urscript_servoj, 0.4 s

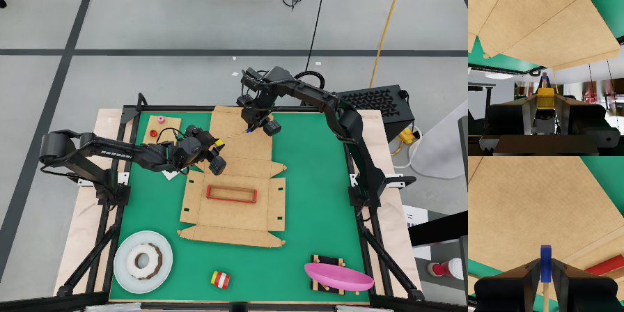R joints -37 133 120 -72 -24 -75, 227 -45 112, -27 32 -91, -77 -64 1, 11. L joints 9 85 43 11 -28 -15, 137 69 161, 57 -68 -46, 77 64 1, 22. Camera -284 9 1012, 40 1 -91, 1 -100 -1
servoj([-0.6443, 2.3127, 2.0996, -1.2635, -0.4241, -1.3126]) # right
rq_move(220) # right
servoj([0.1485, 1.4887, 0.7582, 0.1886, -0.4921, -0.2651]) # left
rq_move(185) # left

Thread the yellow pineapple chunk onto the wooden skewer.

rq_move(255) # right
servoj([0.1553, 1.4668, 0.8631, 0.0303, -0.4790, -0.2745]) # left
rq_move(196) # left
